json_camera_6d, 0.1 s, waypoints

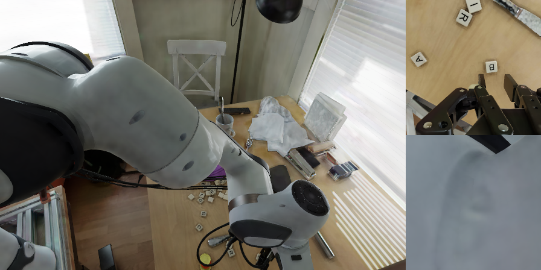R 181 352 605, -2 72 70, 64 -53 56, 33. Camera 723, 1 -72 -70
{"arm": {"position": [0.181, 0.352, 0.605], "rotation": [-0.771, -0.453, 0.448, 0.637, -0.530, 0.560], "gripper": 0.033}}

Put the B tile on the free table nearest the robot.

{"arm": {"position": [0.183, 0.353, 0.606], "rotation": [-0.780, -0.449, 0.436, 0.625, -0.538, 0.565], "gripper": 0.033}}
